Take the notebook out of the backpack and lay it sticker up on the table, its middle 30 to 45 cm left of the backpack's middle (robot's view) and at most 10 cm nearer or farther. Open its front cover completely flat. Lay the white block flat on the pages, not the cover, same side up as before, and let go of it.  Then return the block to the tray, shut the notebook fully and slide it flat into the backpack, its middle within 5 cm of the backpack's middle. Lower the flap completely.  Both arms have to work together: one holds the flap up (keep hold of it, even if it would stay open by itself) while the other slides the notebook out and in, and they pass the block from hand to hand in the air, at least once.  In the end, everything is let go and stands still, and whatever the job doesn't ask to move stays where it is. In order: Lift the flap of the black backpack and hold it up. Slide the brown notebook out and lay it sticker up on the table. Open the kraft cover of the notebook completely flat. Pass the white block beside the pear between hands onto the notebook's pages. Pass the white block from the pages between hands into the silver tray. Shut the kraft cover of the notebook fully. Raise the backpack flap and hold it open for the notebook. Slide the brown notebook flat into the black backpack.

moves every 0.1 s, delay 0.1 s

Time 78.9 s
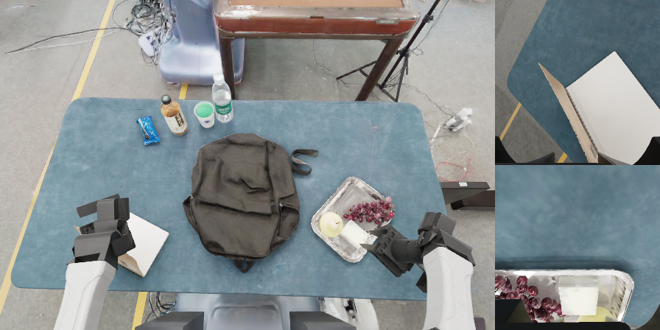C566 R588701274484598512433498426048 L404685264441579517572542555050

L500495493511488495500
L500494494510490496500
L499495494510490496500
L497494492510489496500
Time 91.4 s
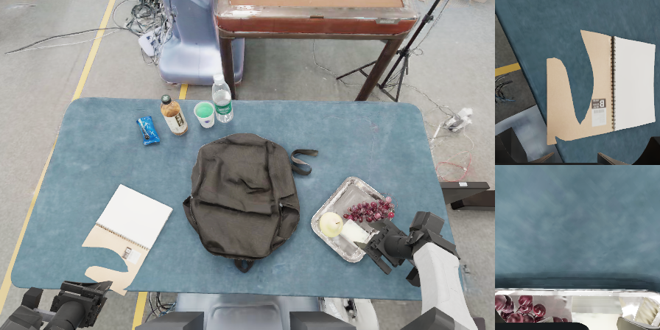C566 R589711279486597518431503428074 L402697240485583554536454581050

R491518492494499502500 L502489499498497505500
R491518492494499502500 L500490500499497505500
R491518492494499502500 L498492500499497504500
R491518492494499502500 L497494500500497504500
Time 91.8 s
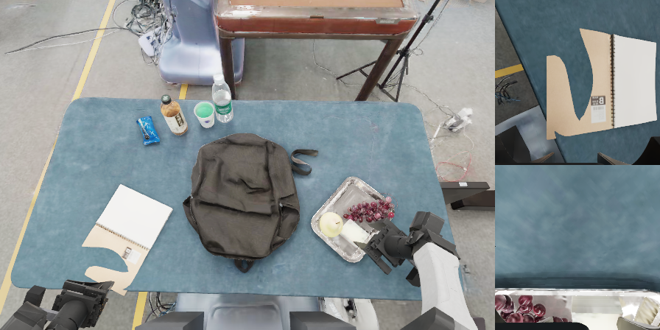C566 R589711279486597518431503428074 L403695240483584551537458583050

R491518492494499502500 L497494500501498503500
R491518492494499502500 L497494500501498503500
R491518492494499502500 L497494501501499503500
R491518492494499502500 L497495501501499503500
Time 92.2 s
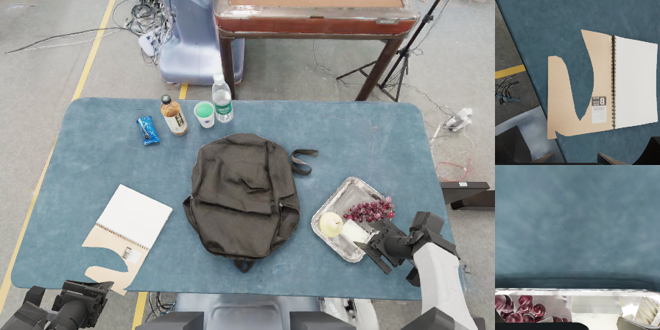C566 R589711279485597518431503428074 L403694240481584550536458583050

R491518492494499502500 L498497500
R491518492494499501500
R491518492494499502500
R491518492494499502500
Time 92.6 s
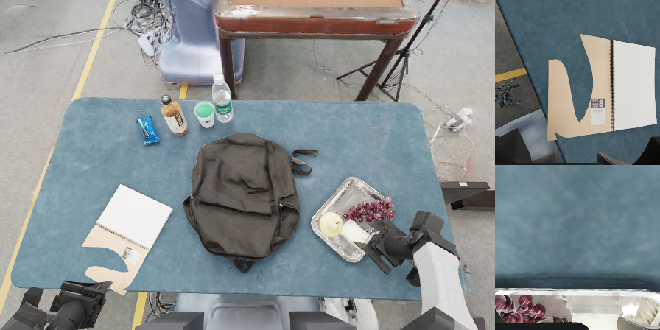C566 R589711279485597518431503428074 L402694240480584551537458583050

R491518492494499501500
R491518492494499501500
R491518492494499502500
R500500500500500500500
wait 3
R499497498
R498492496498500500500
R497492494497499500500
R497492493496499500500
R499492494497499499500
R501491498
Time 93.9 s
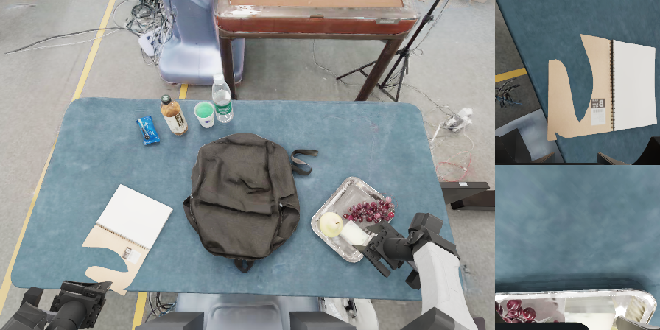C566 R587711276482598512431496428074 L402694240480584551537458583050

R503491501501499497500
R504490503501499497500
R504490503501499497500
R504490503502499497500
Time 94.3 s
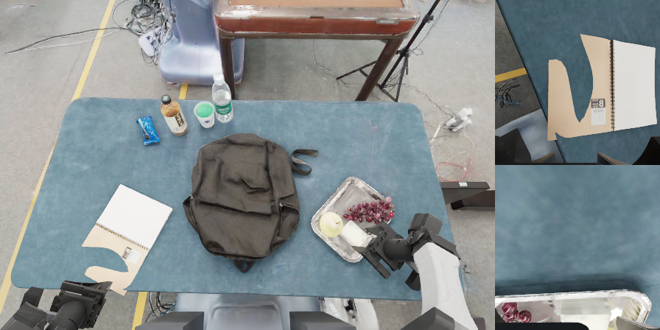C566 R587711275482598511431495428074 L402694240480584551537458583050

R504491504502499497500
R503492503502499497500
R502493502501499497500
R501494501
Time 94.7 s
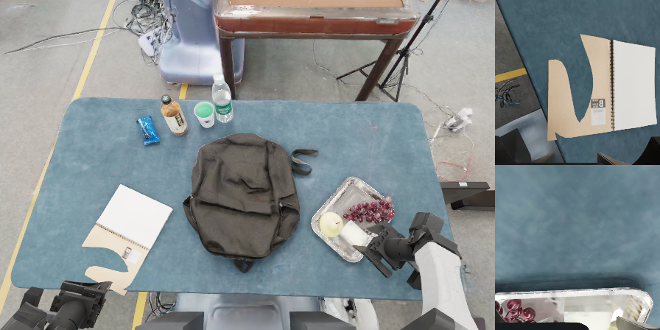C566 R588710276483598512431497428074 L402694240480584551537458583050

R500496501
R499498501
hold
hold
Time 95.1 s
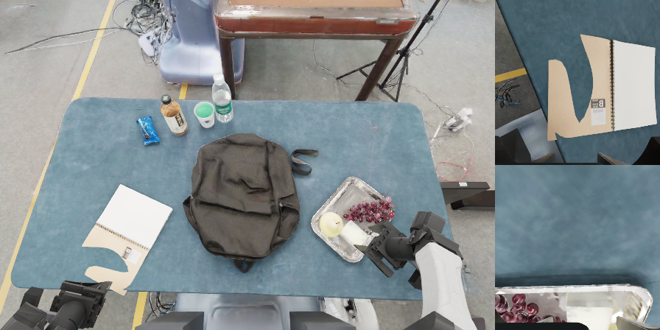C566 R588709276485598512431498428074 L402694240480584551537458583050

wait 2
R498501500500502500500
R497502500500505500500
R495504499500507501500
R494507497499509501500
R493513495498507502500
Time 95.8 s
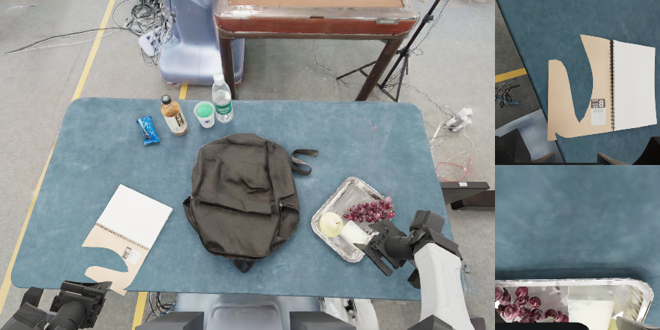C566 R588707278487598515430501429074 L402694240480584551537458583050

R493517494497506503500
R495519495497504503500
R495520494497503503500
R494521494496503503500
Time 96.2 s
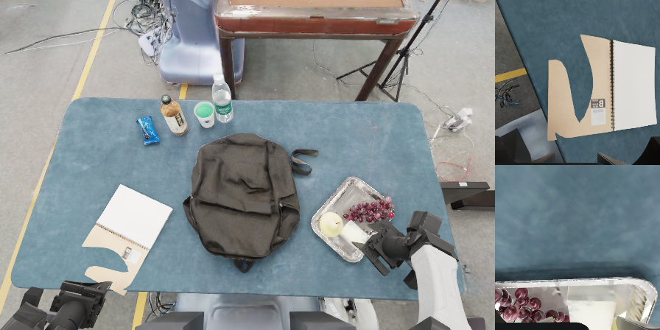C566 R587708278488598516427502431074 L402694240480584551537458583050

R493523493496502503500
R493524493496502503500
R493526492495502504500
R493525491494503504500
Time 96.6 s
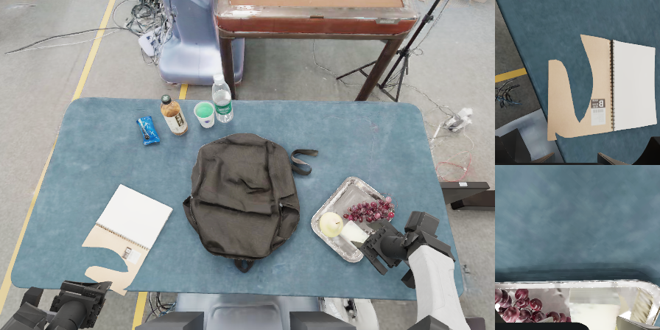C566 R587709279489598518427504432074 L402694240480584551537458583050

R493523491494503504500
R493523491494502504500
R494522490494502504500
R494522490494502504500
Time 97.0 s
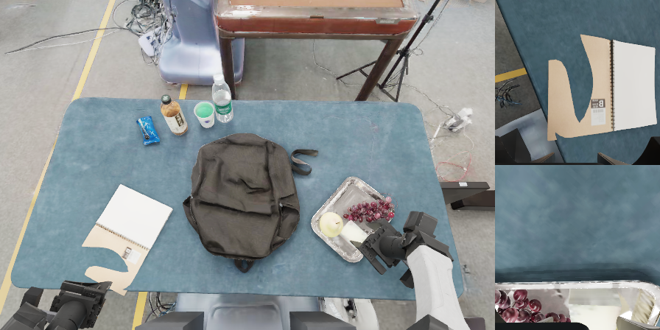C566 R587710279489598518427504432074 L402694240480584551537458583050

R494522490494502504500
R495518491495502504500
R498510496497501502500
R500503500
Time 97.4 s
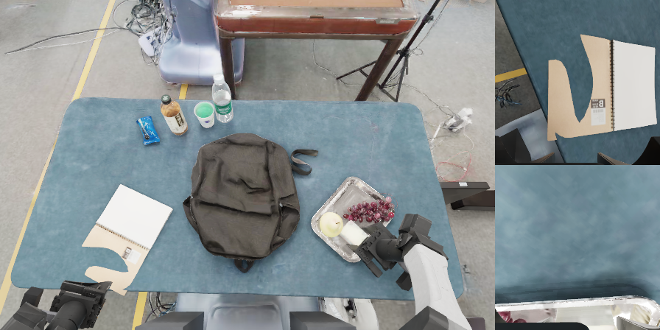C566 R585715277486598513426498433074 L402694240480584551537458583050

hold
hold
hold
R500499500500500500466 L501500500500500500524
R500499500500500500466 L501500500500500500524
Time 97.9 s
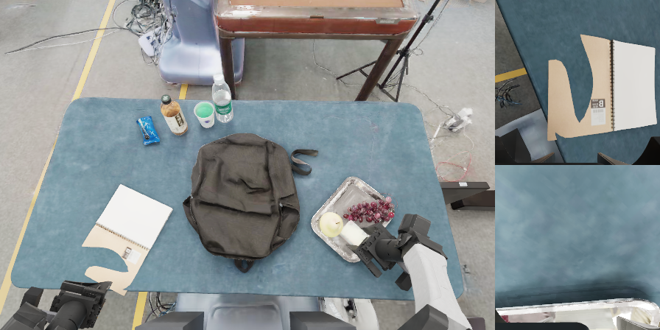C566 R585716277486598513426498433060 L402694240480584551537458583062

R500499500500500500480 L500500500500500500512
R500499501501500500485
R500499500500500500485
R500499500500500500485
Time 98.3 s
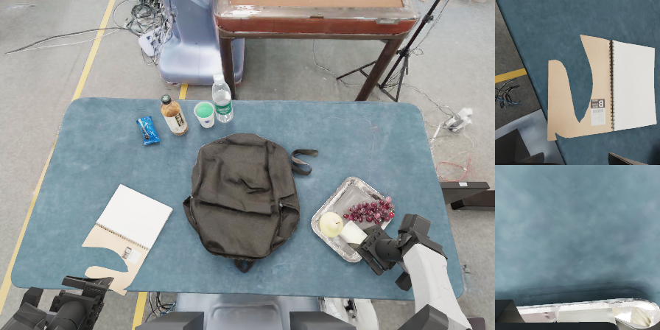C566 R585716277486598513426498433055 L402694240479584551537458583075

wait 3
R501493500
R501487500
R502473498
R505459499503499499490
R508460505506499497490
R506456501508494495490
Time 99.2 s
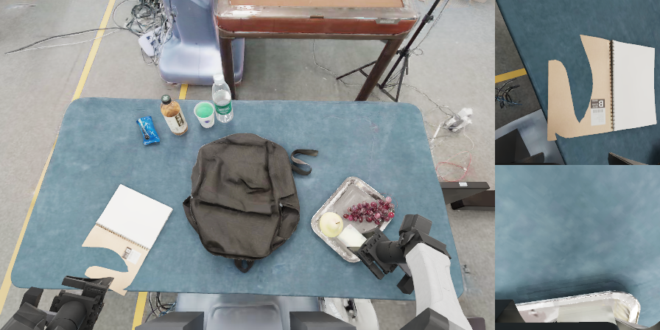C566 R583712274482598507426491433055 L402694240479584551537458583075

R502457489507490496490
R498454480506487497490
R495453483507485496490 L513498507497498497500
R490454485508483496490 L526495515494497494500
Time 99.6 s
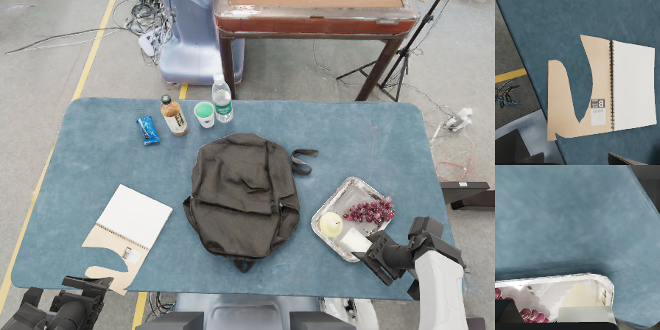C566 R581700267481598506432491427055 L403694241480584551538459583075

R486456484508482497490 L534492520492494493500
R490466490507485497490 L520492515494491496500
R482473500508486497490 L518492514493488496500
R472479507507486497490 L522493515491488495500
